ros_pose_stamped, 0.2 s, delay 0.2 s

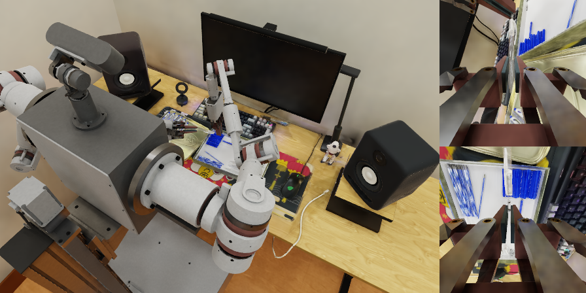R 505 -2 96, 1 -11 -99, 98 18 -1, 4. L 469 111 79, 77 -53 -35, -52 -20 -83, 8. Camera -233 -467 1081, 53 33 -78, 53 -85 0
right_pose: {position: {x: 0.5047, y: -0.0024, z: 0.0963}, orientation: {x: 0.638, y: 0.768, z: -0.039, w: 0.041}}
right_gripper: {position: 0.0043}
left_pose: {position: {x: 0.4694, y: 0.1111, z: 0.0789}, orientation: {x: -0.543, y: 0.618, z: -0.551, w: 0.140}}
left_gripper: {position: 0.0079}

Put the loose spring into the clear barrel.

right_pose: {position: {x: 0.5033, y: 0.0014, z: 0.0960}, orientation: {x: 0.638, y: 0.768, z: -0.036, w: 0.039}}
right_gripper: {position: 0.0013}
left_pose: {position: {x: 0.4705, y: 0.1085, z: 0.0835}, orientation: {x: -0.542, y: 0.617, z: -0.553, w: 0.139}}
left_gripper: {position: 0.0000}
